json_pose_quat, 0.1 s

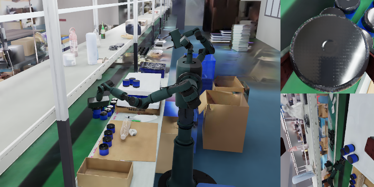R 186 -487 517, 92 0 -40, -40 1 -92, 86. L 666 37 95, 31 -55 -78, -87 -49 0, 59. Camera 86 1829 897, 13 -93 -34, -99 -14 0
{"right": {"position": [0.186, -0.487, 0.517], "rotation": [0.390, -0.589, 0.595, -0.384], "gripper": 0.086}, "left": {"position": [0.666, 0.037, 0.095], "rotation": [0.168, 0.815, -0.475, 0.286], "gripper": 0.059}}

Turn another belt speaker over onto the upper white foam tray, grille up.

{"left": {"position": [0.666, 0.018, 0.106], "rotation": [0.191, 0.813, -0.451, 0.315], "gripper": 0.044}}
